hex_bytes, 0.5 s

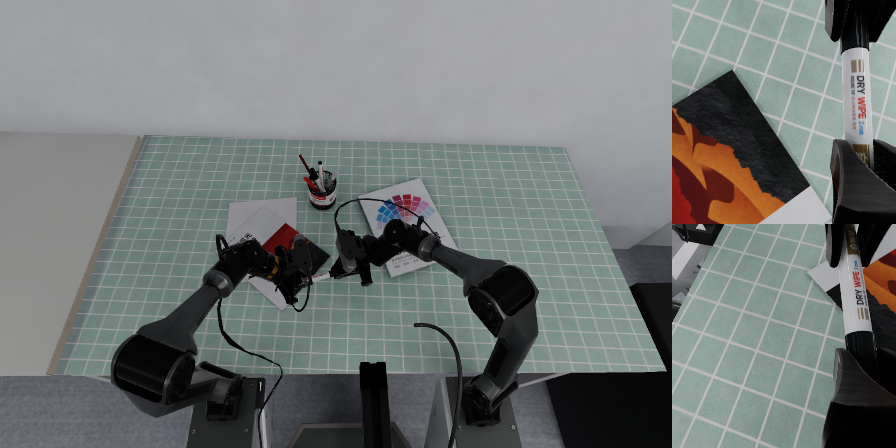R 2 824 361, -65 73 -19, -28 0 96, 16. L -84 823 336, 48 87 11, 27 -3 -96, 14. Camera 949, 0 86 52, 100 0 0

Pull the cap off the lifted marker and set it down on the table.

7978157B07FA7ED801FFF7E17F080280F8117EEFFF
